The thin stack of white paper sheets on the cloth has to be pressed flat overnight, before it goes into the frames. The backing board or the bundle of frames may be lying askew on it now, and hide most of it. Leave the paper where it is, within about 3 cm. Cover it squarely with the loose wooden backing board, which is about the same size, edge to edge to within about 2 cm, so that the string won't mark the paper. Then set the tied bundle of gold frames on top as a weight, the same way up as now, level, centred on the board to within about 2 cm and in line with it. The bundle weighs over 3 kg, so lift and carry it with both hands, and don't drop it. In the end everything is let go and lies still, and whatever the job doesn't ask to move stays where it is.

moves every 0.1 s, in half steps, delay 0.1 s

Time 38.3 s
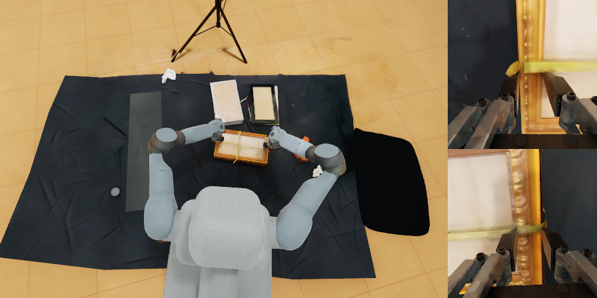C573 R582837350499600505598502482029e614695291 L496837364502600506599499483028e435709317

R504500499500500500473 L498500499500500500473
R504498501500500500473e494488506 L499496502500500500473
R504494501e494486506 L499494502
R505488504 L498486506
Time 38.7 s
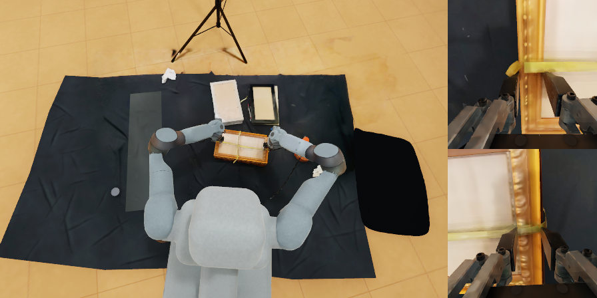C573 R582837349499600505598502482029e614694292 L496837364502600506599499483028e434708317

R504480508 L500478508
R506474514 L500472513
R511468524 L504468520
R517470533504498499490 L511470524504496499490
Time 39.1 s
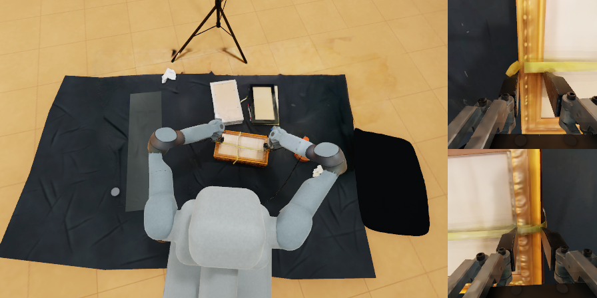C573 R582835348499600503598501482028e614693292 L496835363502600504599499483028e434708317

R521476534 L514476521
R522480532504498499490 L515480519504496499490
R516482528 L509482519
R516484530e491482510 L509484519
